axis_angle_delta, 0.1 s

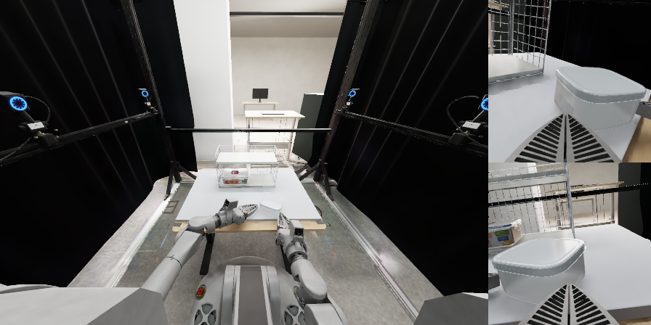R 368 -162 28, 97 1 -23, -2 -99 -11, 0. L 430 -34 23, 58 -78 -24, -78 -62 12, 0. Base. Camera -123 26 621, 87 1 -49, 1 -100 0

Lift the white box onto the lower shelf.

right position: 1.2 -0.5 -0.1; rotation: 0.43 -0.84 0.33 0.1
left position: 1.2 -0.6 0.0; rotation: -0.14 -0.99 -0.01 0.1
base: 0.0 0.0 0.0
